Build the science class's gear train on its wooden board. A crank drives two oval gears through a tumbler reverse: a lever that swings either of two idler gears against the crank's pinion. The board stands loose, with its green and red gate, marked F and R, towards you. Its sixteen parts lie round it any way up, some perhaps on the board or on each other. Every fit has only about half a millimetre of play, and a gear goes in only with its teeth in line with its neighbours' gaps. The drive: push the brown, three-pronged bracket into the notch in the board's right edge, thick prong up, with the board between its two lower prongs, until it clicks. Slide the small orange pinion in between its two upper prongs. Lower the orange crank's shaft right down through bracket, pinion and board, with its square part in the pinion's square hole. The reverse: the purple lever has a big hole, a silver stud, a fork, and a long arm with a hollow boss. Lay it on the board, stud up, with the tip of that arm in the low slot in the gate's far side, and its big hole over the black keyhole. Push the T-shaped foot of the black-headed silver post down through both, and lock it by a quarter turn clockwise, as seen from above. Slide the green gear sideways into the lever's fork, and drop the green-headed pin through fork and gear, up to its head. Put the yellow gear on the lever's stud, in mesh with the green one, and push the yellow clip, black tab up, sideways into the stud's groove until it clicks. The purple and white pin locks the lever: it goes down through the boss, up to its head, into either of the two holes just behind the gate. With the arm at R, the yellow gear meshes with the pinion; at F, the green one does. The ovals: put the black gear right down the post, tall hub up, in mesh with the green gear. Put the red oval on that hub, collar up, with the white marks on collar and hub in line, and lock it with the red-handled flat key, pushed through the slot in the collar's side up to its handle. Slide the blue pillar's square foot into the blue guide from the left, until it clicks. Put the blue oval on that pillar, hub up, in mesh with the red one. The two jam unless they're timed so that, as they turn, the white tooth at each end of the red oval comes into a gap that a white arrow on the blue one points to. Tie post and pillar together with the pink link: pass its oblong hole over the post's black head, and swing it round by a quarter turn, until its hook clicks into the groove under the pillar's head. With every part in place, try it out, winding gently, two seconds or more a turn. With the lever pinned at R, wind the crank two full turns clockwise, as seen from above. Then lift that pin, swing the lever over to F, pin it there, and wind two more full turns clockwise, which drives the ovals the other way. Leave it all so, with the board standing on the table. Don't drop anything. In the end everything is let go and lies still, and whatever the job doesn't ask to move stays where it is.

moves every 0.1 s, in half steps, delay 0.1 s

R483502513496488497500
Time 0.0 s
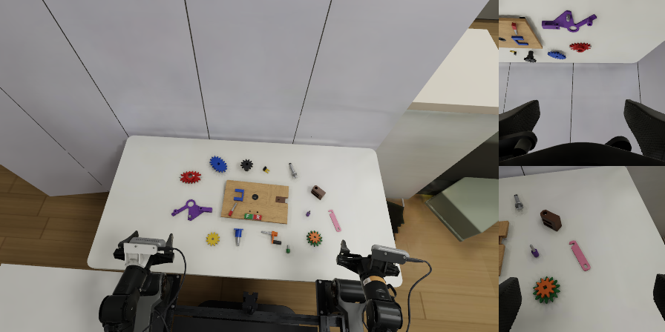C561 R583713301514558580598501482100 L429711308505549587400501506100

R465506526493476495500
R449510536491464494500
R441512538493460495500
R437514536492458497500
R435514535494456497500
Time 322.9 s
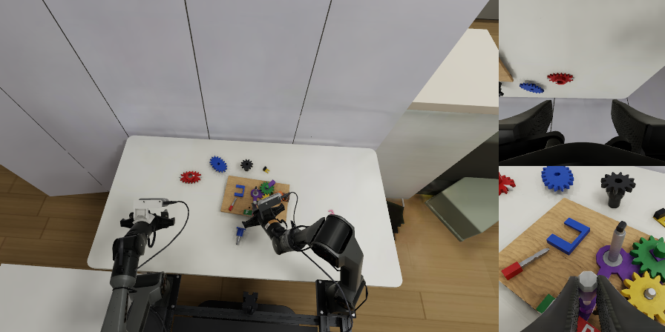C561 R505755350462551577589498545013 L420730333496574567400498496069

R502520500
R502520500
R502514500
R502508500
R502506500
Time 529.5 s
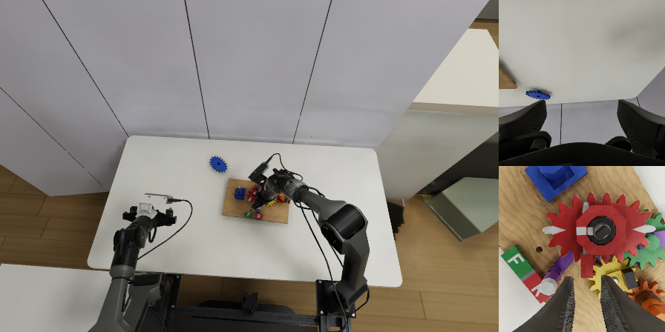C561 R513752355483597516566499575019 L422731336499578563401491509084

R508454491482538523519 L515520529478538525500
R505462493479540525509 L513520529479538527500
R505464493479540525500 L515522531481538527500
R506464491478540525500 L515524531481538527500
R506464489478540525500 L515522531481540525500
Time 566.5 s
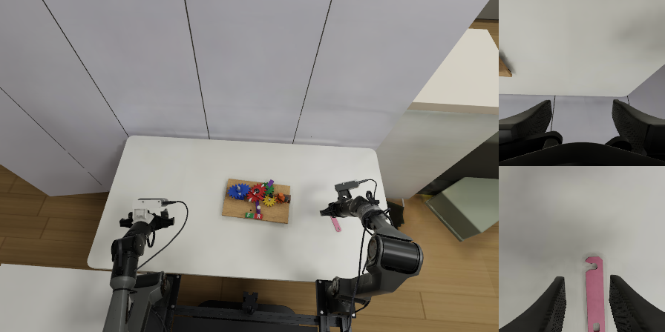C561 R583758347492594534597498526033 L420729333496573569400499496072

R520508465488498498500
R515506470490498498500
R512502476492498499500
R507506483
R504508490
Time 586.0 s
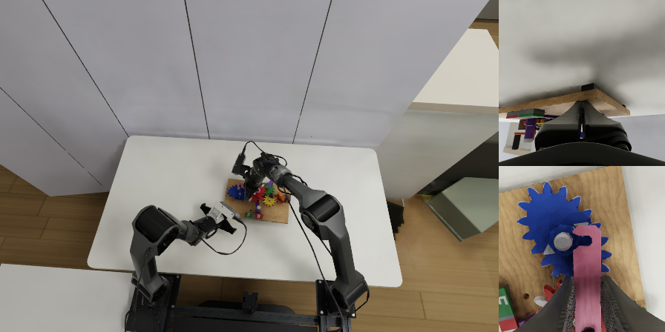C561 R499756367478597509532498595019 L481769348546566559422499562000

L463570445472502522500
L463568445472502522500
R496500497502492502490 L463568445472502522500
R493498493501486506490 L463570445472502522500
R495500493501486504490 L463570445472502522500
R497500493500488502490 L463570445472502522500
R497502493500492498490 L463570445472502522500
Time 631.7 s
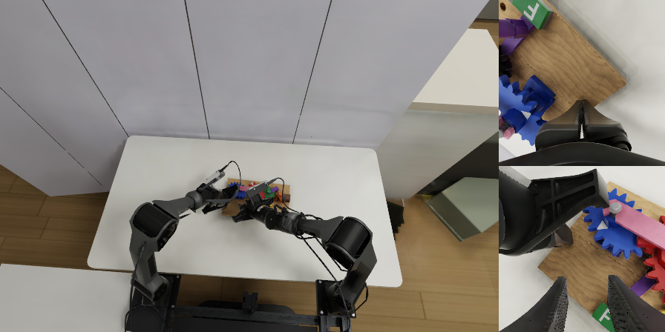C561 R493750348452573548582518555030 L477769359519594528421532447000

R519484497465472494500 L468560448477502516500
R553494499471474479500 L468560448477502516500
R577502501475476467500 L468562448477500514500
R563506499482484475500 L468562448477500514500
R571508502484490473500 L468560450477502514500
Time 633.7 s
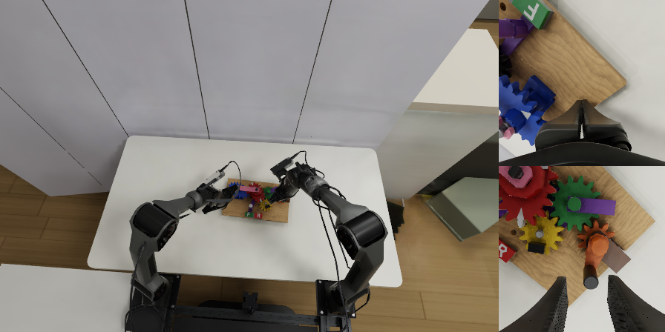C561 R532747356490598515579499561030 L477769359519594528421532447000

R514532492494502497500 L468562448477502516500
R512528492492502497500 L468560448477500514500
R512524492492502497500 L468562450477500514500
R510520492492502497500 L468560450477502514500
R510518492492502497500 L468560448477502516500
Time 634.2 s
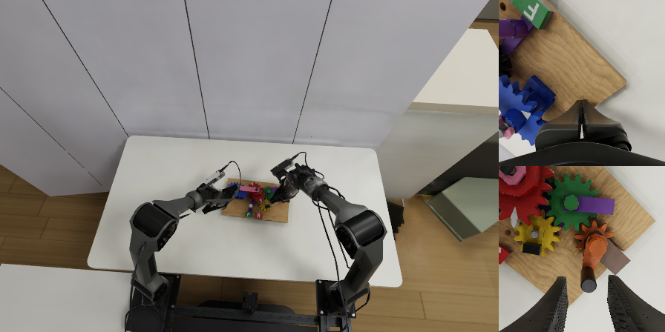C561 R532749356491598515579498561030 L477769359519594528421532447000

R510516492494502497500 L468562448477502516500
R510516492494502497500 L468560448477500514500
R510514492494502499500 L468560450477500514500
R507510493 L468562448477502514500
R503506494 L468560448477502516500
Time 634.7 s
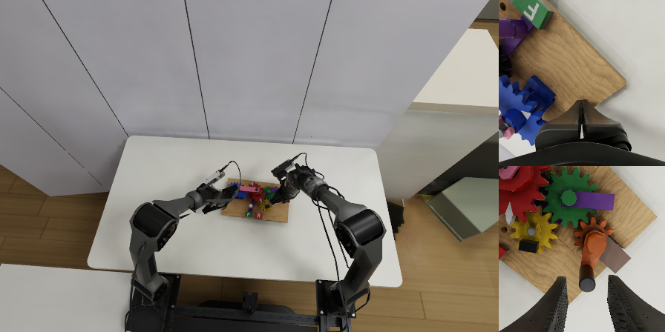C561 R533750356492599514580498560030 L477769359519594528421532447000

R499502496 L468560448477502516500
L468562448477500514500
L468562450477500514500
R499510496 L468562448477502514500
R501516496 L468562448477502516500
R500520498 L468560448477502516500
R498518502 L468560448477500514500
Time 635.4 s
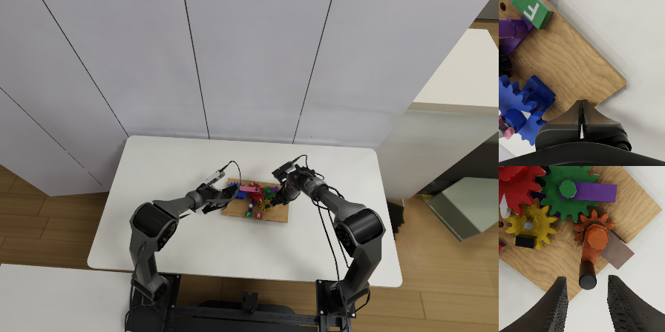C561 R534752354493599512580499560030 L477769359519594528421532447000

R497514506 L468562448477500514500
R497512508 L468562448477502514500
R497514508 L468560448477502516500
R497510508 L468560448477502516500
R497506506 L468562448477500514500
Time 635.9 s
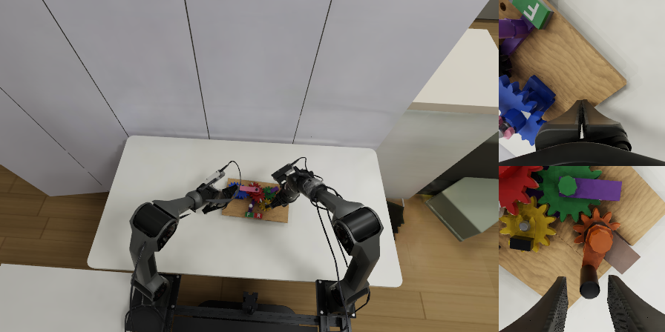C561 R534756354493599511580499560030 L477769359519594528421532447000

R497500506 L468562450477500514500
R497498506 L468560450477502514500
R499498506 L468560448477502516500
R499498506502500500470 L468562448477502516500
R499498506502500500470 L468562448477500514500
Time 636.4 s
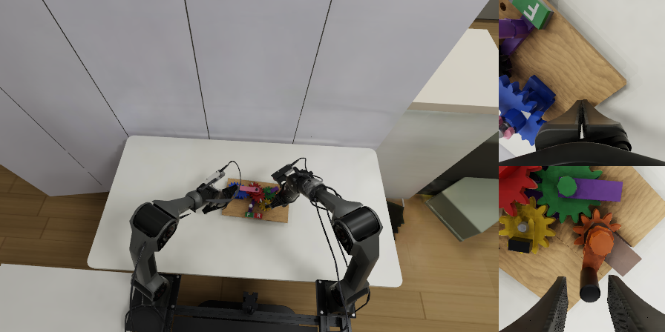C561 R534756354493599512580499560023 L477769359519594528421532447000

R497498504502500500485 L468560450477500514500
R497498504502500500488 L468560448477502514500
R497498504502500500488 L468562448477502516500
R497498504502500500488 L468562448477502516500
L468560448477500514500
L468560450477500514500
L468562448477502514500
L468562448477502516500
L468560448477502516500
L468560448477500514500
L468560448477500514500
L468562448477502514500
R482504501 L468562448477502516500
R464506498498500500490 L468560448477502516500
R450506510 L468562448477500514500
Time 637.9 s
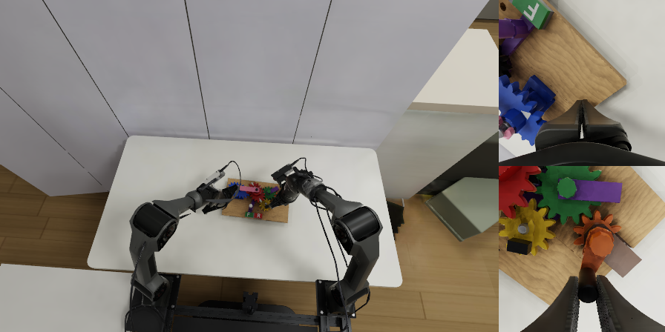C561 R533756354493599512580499559013 L477769359519594528421532447000

R446506521 L468560450477500514500
R459506536 L468562448477502516500
R473506538 L468562448477502516500
R492508535495500495490 L468560448477500514500
R500508533494500497490 L468560450477500514500
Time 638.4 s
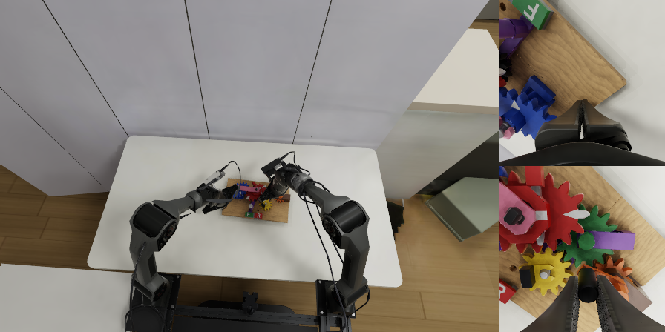C561 R524756362492599514580498560013 L477769359519594528421532447000

R509508530 L468562450477502516500
R517506531 L468560448477502516500
R526506527 L468560448477502514500
R531504522 L468562448477500514500
R538504515 L468562448477500514500
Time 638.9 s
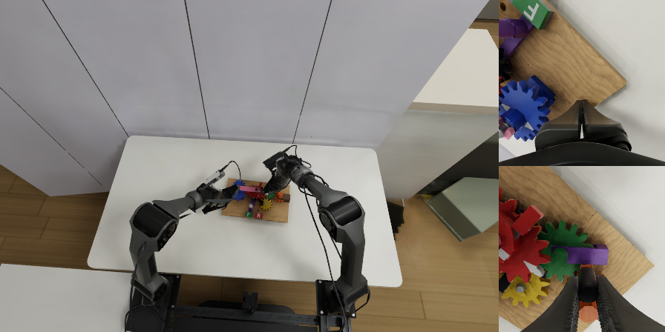C561 R527756368494599512580498560013 L477769359519594528421532447000

R543506509 L468560448477502516500
R547506498 L468560448477502516500
R550506490 L468560448477500514500
R546506478 L468562448477500514500
R544506469 L468562448477502516500
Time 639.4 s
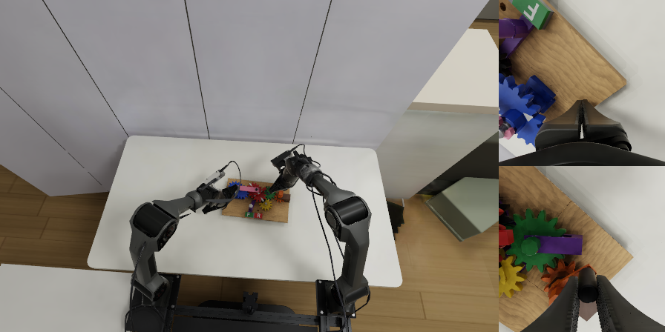C561 R534756369492599512580499560013 L477769359519594528421532447000

R535506459 L468560448477502516500
R529506450 L468560450477500514500
R520506445 L466562449477500514500
R509506439494498497490 L468560448477502516500
R496508438494498497490 L468560448477502516500
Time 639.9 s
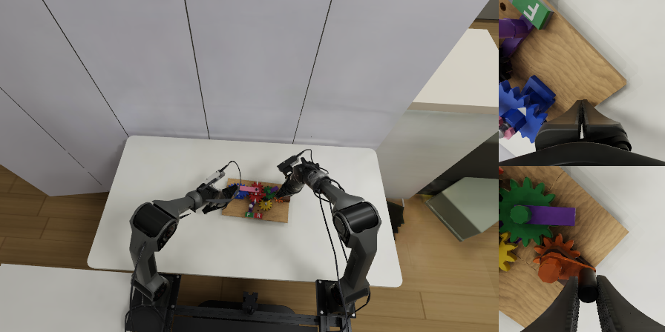C561 R539756363491599515580498559013 L477769359519594528421532447000

R486508443492498497490 L468560448477500514500
R485508455492498497490 L466562449477500514500
R478508462492498499490 L468560450477502516500
R474508465492498499490 L468560448477502516500
R473508467494498499490 L468562448477500514500
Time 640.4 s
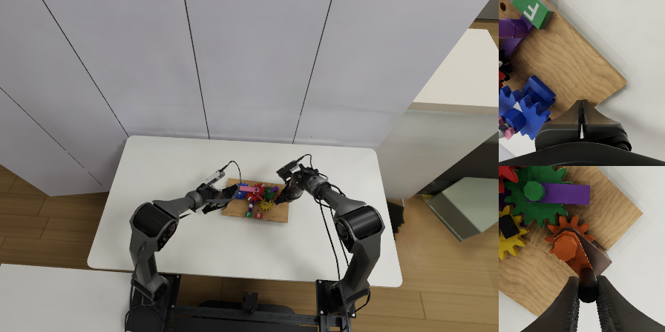C561 R538756358493599515581497559013 L477769359519594528421532447000

R469508470494496501490 L468562448477500516500
R466508472494494501490 L468560448477502516500
R464506475494494501490 L468560448477502514500
R461506479496494501490 L466562449477502514500
R464506488 L468562448477500514500
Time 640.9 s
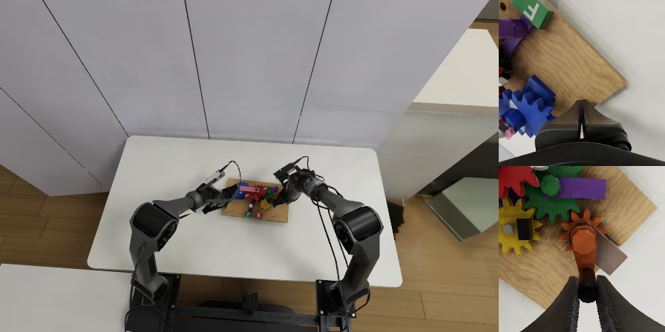C561 R536756355494599513581497559013 L477769359519594528421532447000

R469504493 L468560448477502514500
R478504496 L468560448477502516500
R486504498 L468562448477502516500
R492504499 L468562448477500514500
R494504499 L468560448477500514500
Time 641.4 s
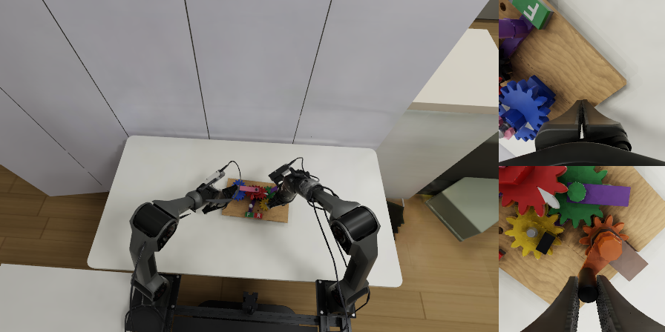C561 R531756354493599512580498560013 L477769359519594528421532447000

R496504499 L468560448477502514500
R500504498 L468562448477502516500
R502504498 L468560448477502516500
R502504498 L468560448477500514500
R502504498 L468562450477500514500
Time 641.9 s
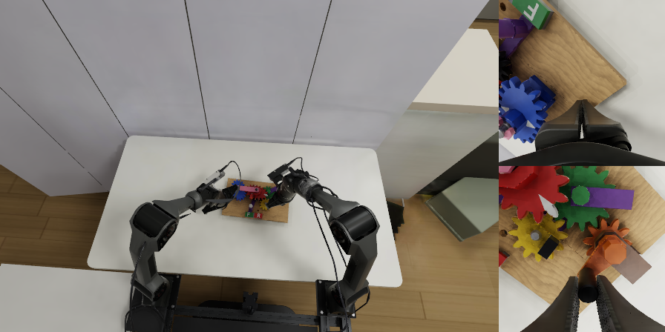C561 R531756354493599512580499560013 L477769359519594528421532447000

R485504506 L468562448477502514500
R467504513 L468560448477502516500
R461504526 L468560448477502516500
R468504533 L468562448477500516500
R484506534 L468562448477500514500
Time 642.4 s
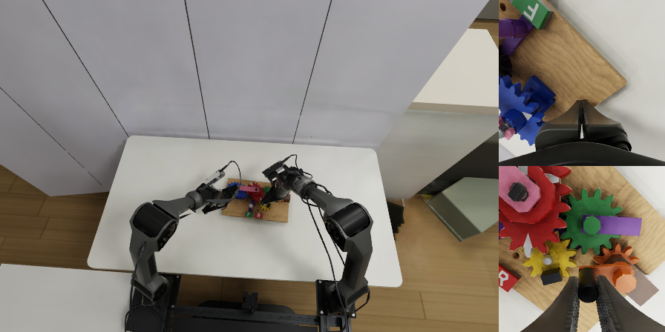C561 R525756359491599514580498560013 L477769359519594528421532447000

R494506534492500497490 L468560450477500514500
R503506531494500499490 L466560449477502516500
R511506530 L468562448477502516500
R518504525 L468562448477502514500
R526502527 L468560448477500514500
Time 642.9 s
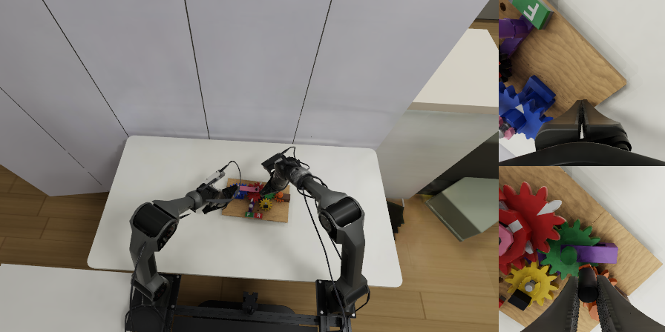C561 R525756366494599512580498560013 L477769359519594528421532447000

R533502522 L468560448477500514500
R540502517 L468562448477502516500
R543502507 L468562448477502516500
R549504500 L468560448477502514500
R551504488 L468560448477500514500
